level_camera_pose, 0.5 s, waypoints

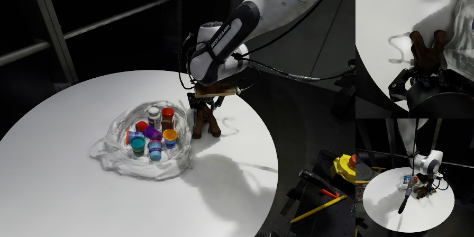R 106 573 695, 1 100 0, -99 1 -11, 55. Camera 608, 0 65 76, 100 0 0
R527643424501600500401501489055

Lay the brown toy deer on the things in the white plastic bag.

R525643424500600500401500489014
